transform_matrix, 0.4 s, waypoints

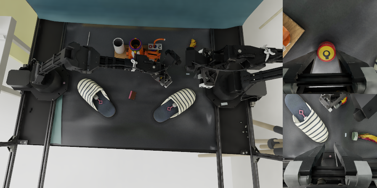R 2 -253 219, 1 25 -97, 100 0 1, 19. L 52 -118 30, 17 -16 -97, -71 -71 -1, 41. Camera -269 -23 943, 23 0 -97, 4 -100 1
right matrix: 0.001 1.000 0.007 0.002 0.969 -0.003 0.245 -0.253 0.245 0.007 -0.969 0.219; gripper: 0.019
left matrix: 0.684 -0.709 0.174 0.052 -0.690 -0.705 -0.164 -0.118 0.239 -0.008 -0.971 0.030; gripper: 0.041

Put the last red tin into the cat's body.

right matrix: 0.000 1.000 0.007 0.002 0.970 -0.002 0.243 -0.253 0.243 0.007 -0.970 0.219; gripper: 0.020
left matrix: 0.636 -0.754 0.164 -0.013 -0.730 -0.656 -0.190 -0.090 0.251 0.001 -0.968 0.123; gripper: 0.029
